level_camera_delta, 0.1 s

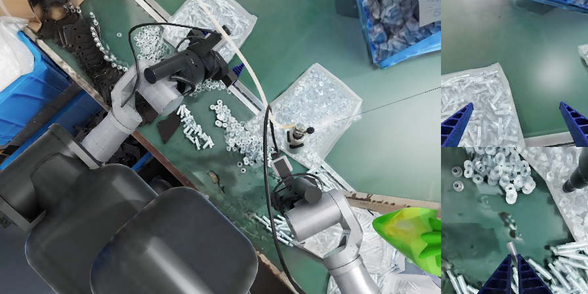R 163 1113 -21, -13 96 23, 89 1 46, 9. L 15 1058 339, 64 58 51, 62 1 -78, 103. Camera 1171, -1 100 7, 100 1 0

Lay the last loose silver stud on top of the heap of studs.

R543494454497506495491
